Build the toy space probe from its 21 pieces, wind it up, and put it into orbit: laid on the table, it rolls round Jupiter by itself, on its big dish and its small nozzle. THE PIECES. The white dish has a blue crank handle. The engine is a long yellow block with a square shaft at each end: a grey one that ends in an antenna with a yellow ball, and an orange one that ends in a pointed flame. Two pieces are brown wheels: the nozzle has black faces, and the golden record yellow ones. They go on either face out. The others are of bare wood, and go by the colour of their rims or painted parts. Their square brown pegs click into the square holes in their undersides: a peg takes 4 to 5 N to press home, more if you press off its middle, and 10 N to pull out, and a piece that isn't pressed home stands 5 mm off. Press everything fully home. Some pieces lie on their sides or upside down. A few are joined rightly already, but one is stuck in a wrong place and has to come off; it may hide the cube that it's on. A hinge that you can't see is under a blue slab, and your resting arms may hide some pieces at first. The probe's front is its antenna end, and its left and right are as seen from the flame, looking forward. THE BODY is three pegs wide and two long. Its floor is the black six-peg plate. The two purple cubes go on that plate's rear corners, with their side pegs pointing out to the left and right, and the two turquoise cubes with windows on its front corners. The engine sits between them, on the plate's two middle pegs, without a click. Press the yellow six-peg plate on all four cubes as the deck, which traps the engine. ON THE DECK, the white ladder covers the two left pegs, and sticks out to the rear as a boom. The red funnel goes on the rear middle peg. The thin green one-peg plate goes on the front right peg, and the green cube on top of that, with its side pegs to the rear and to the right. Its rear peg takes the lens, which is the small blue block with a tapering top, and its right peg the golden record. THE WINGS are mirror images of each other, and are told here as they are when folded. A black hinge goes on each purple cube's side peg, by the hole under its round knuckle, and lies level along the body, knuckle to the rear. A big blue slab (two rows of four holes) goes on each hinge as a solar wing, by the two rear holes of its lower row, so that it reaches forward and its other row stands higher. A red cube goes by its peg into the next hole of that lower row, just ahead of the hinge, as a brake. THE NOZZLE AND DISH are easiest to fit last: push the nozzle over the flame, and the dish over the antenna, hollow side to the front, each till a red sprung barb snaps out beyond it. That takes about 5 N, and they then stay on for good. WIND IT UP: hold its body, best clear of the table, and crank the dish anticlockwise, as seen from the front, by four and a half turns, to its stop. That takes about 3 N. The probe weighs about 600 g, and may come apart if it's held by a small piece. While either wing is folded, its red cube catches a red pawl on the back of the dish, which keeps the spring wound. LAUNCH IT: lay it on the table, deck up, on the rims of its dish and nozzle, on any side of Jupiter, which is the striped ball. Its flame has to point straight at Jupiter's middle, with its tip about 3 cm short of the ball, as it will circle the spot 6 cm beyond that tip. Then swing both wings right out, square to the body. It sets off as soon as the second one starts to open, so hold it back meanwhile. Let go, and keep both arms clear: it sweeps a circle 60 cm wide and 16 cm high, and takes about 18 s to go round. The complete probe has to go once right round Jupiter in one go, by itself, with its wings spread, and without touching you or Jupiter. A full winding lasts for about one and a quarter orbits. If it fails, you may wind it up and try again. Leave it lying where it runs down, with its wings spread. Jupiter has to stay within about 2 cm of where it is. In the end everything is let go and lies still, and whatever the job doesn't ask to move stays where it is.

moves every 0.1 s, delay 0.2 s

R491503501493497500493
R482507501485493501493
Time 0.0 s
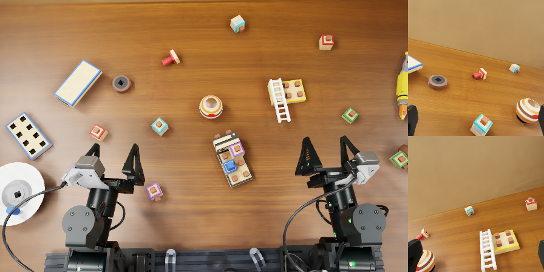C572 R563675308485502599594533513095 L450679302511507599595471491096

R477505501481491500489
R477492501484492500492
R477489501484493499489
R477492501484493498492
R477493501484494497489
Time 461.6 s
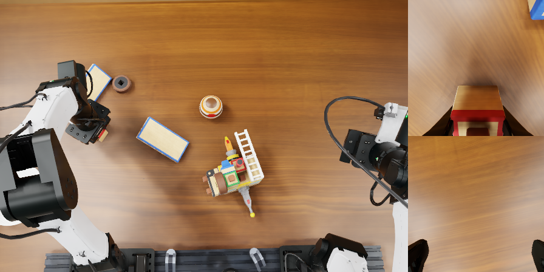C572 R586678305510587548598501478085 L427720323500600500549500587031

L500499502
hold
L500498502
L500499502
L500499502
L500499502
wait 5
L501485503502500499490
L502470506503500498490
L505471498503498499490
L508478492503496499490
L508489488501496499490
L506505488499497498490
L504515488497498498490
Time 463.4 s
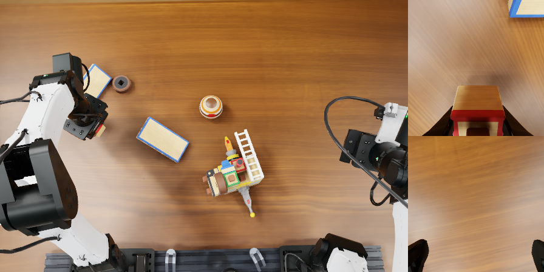C572 R586678305510587548598501478085 L427711324499600503548498588031

L504519488496499498490
L503519490497499498490
L503521489496499498490
L503520487495499498490
L503521487495499498490
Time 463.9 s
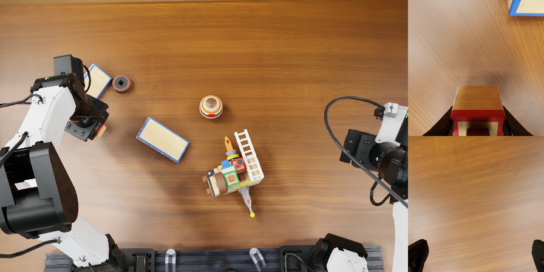C572 R586678305510587548598501478085 L428713324499600504547497588031

L503522487495499499490
L502523487494499499490
L502521486494499499490
L502517486495500499490
L502514487495499499490
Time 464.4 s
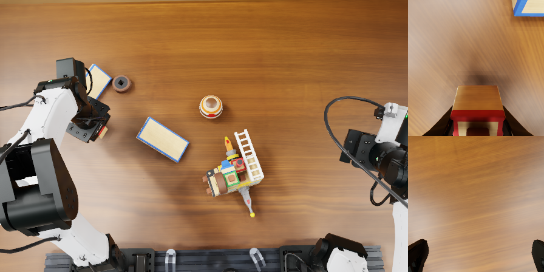C572 R586678305510587548598501478085 L428716324499600503547497588031

L502513487495499499490
L502513488495499499490
L502513488495500499490
L501511490496500499490
L501507493
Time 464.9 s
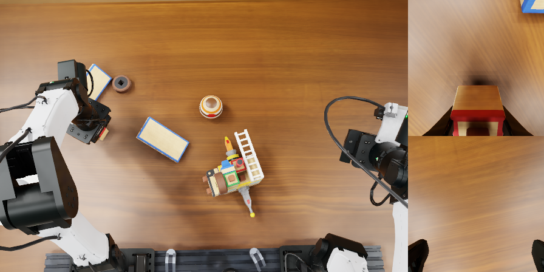C572 R586678305510587548598501478085 L428718322500600501546499589031

L500503497
hold
hold
hold
L500500500500500500523
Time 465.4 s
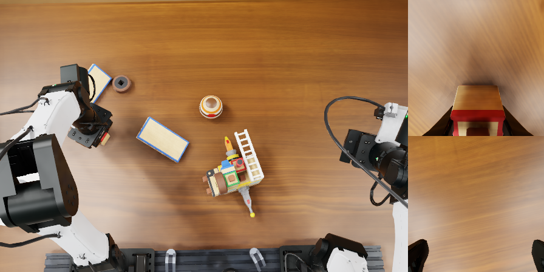C572 R586678305510587548598501478085 L428720321500600499546501589031

L500500500500500500523
L500500500500500500514
hold
hold
hold
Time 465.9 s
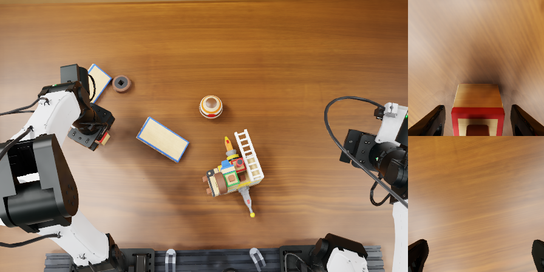C572 R586678305510587548598501478085 L428720320500600499546501589053

L500486503502500500500
L499473506503500500500
L499461507503500501500
L498450513506500501500
L496447515508500501500
L495449513508500501500
L496467511507500501500
L498482512507501501500
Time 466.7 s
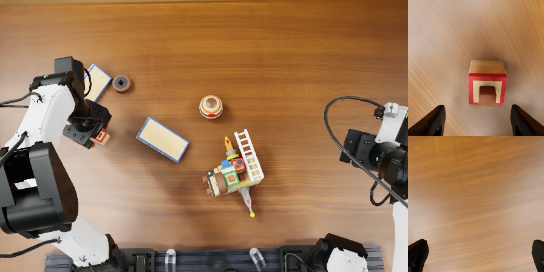C572 R586678306510587548598501478085 L429709318501600494547505588053

L499491510506501501500
L499494508505501501500
L500496506504500501500
L500499502
L500501500
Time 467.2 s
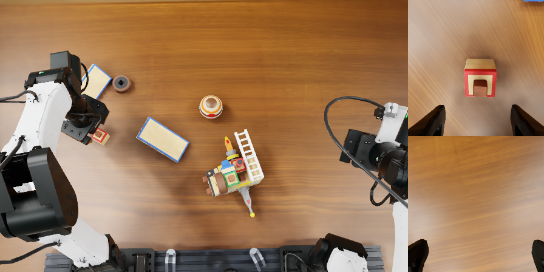C572 R586678306510587548598501478085 L428707321500600498546502589053

hold
L500497500
L500496501
L499496501
L499496501
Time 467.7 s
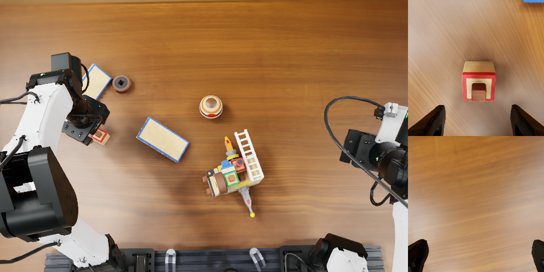C572 R586678306510587548598501478085 L428708320500600498546501589053

L499496501
L500496501
L500496501
L499496501
L499497501
L499497501
L500497501
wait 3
L499508500
L499517500500499499500
L499516498
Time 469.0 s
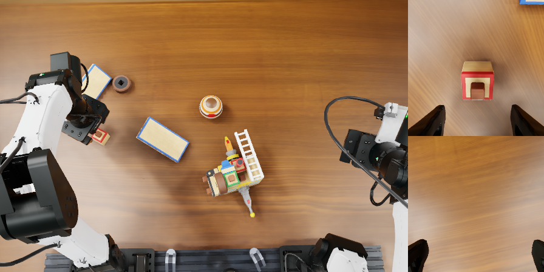C572 R586678306510587548598501478085 L428708321500600500546500589053

L501518496497499499500
L501520497497499499500
L501521496497499499500
L501522495496499499500
L501522495495499499500
